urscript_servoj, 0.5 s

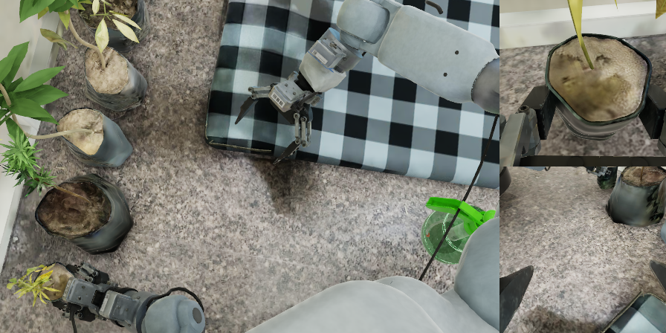R joints -24 44 -38 61 30 27 -72, 380 -146 191, -21 82 -53, 97 26 0, 101. L joints 81 -82 -7 -79 -28 -18 -58, 342 302 65, 61 62 -50, 71 -70 0, 58. Camera 115 4 1329, 20 -10 -97, -47 -88 0
servoj([-0.4115, 0.7690, -0.6672, 1.0611, 0.5295, 0.4720, -1.2640]) # right
rq_move(2) # right
servoj([1.4124, -1.4384, -0.1148, -1.3749, -0.4972, -0.3160, -1.0152]) # left
rq_move(109) # left

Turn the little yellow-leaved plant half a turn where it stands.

rq_move(0) # right
servoj([1.3257, -1.4405, -0.0418, -1.2826, -0.5531, -0.3902, -1.1220]) # left
rq_move(210) # left
